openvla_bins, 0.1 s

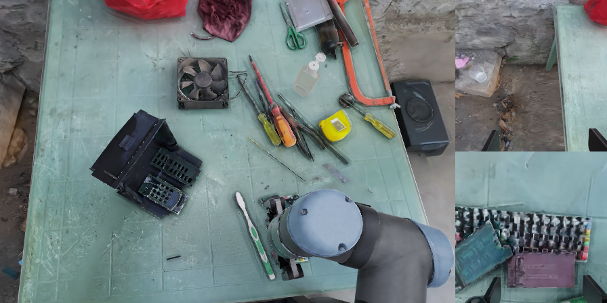R 98 184 658, -5 34 94, 19 93 -32, 82. L -516 -12 264, -8 -16 98, 99 -8 7, 87. Camera 692, 5 -33 -94

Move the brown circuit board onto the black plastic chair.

128 128 128 128 128 128 241 128 128 128 128 128 128 253
